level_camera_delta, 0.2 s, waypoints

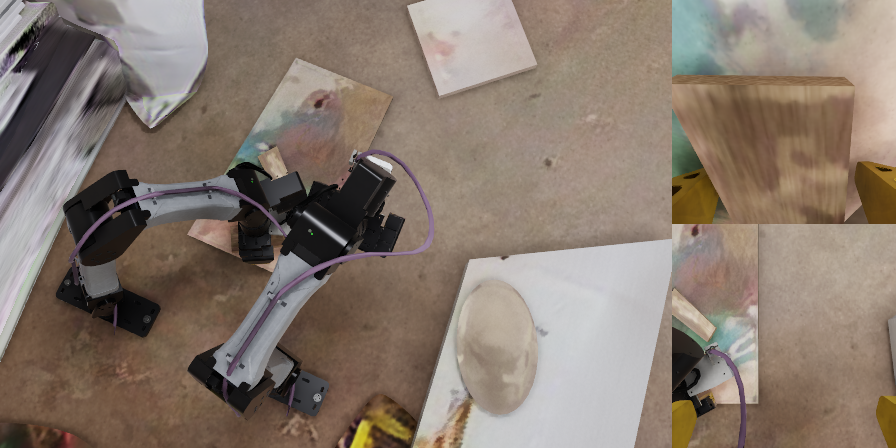R 36 1048 340, 17 88 43, 92 1 -39, 94. L -146 1331 386, 0 100 0, 7 0 -100, 72. Camera 1353, 0 96 29, 100 0 0

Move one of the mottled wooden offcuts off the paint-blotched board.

L499501500501500500460
